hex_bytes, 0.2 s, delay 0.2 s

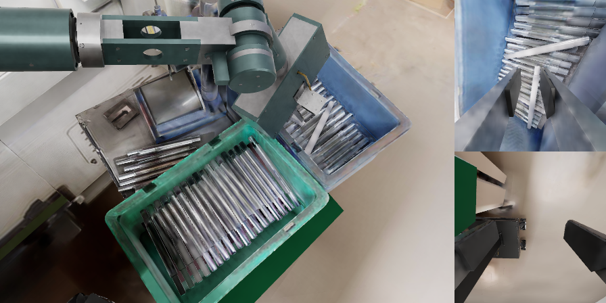R 360 495 -32, -1 100 0, 90 1 -43, 80. L 126 548 344, 39 91 16, -55 37 -75, 22. Camera 668, 1 90 43, 100 -1 0

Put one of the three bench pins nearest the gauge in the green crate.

8008008008008008000007F47F77FB800800800C08
